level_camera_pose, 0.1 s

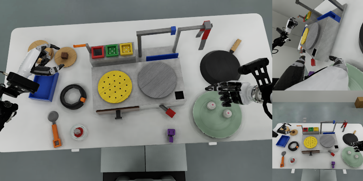R 224 762 246, -92 34 18, 38 85 36, 56, tips 0 113 196, 3 184 210, -15 120 159, -37 126 155, -58 132 150. L -296 706 349, 86 37 35, -23 -33 91, 51, tips 5 94 199, 6 177 212, 18 115 159, 40 119 155, 62 123 151. Camera 861, -4 95 30, 100 4 0
R556690311408534518538585536056t500500500i500500500m500500500r500500500l500500500 L426676337586537535477467591051t500500500i500500500m500500500r500500500l500500500

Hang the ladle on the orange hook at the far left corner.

R553693315412535532540591513047t500503500i499497501 L423682328578557528498458591042t500502500i500497500
